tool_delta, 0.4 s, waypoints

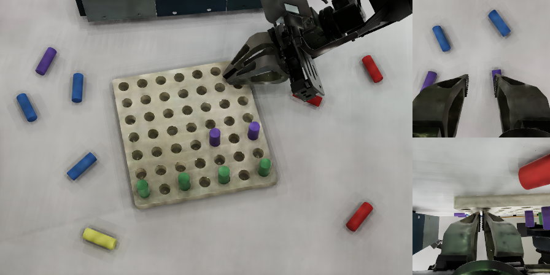R 37 674 403, -82 55 -17, 18 -3 -98, 2. L -316 651 425, 13 90 -42, -99 11 -7, 30. Camera 702, 0 91 42, 100 0 0

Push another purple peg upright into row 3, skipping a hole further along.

R511505509498504500499 L491513495498500493501
